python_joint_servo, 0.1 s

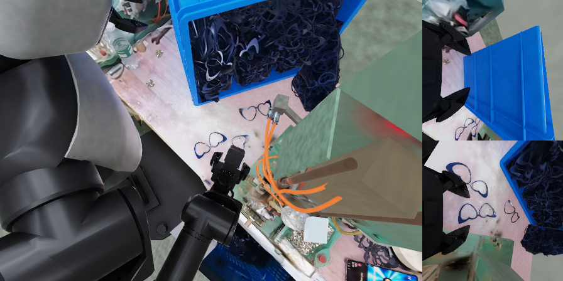R joints 24 -37 16 -126 -20 45 4, 314 -164 23, 52 35 -78, 56 -83 0, 83. L joints 55 8 50 -161 28 48 -33, 279 340 278, 80 -21 -56, -28 -96 -3, 92. Camera 156 -266 858, 14 24 -96, 86 -51 0
right.servo_j([0.415, -0.641, 0.279, -2.195, -0.341, 0.792, 0.076])
right.gripper.move(0.083)
left.servo_j([0.964, 0.142, 0.876, -2.813, 0.486, 0.843, -0.574])
left.gripper.move(0.092)

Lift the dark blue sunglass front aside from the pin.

right.servo_j([0.371, -0.618, 0.316, -2.134, -0.322, 0.769, 0.082])
